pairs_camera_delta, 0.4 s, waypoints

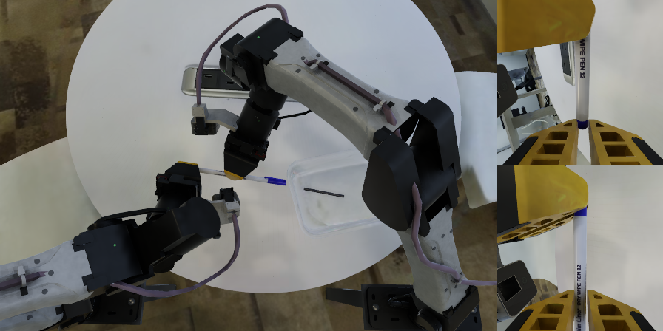R -27 11 618, -38 78 49, 11 -49 87, 8. L -102 11 619, 14 -61 78, -9 77 63, 6. Camera 710, 0 -31 -95

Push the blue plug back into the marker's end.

R: position x=-10 y=+6 z=-3 rotation rx=+1.7 ry=-2.7 rz=+0.2 grip=-8 | L: position x=+3 y=+5 z=-3 rotation rx=-2.7 ry=+0.5 rz=+0.8 grip=-6
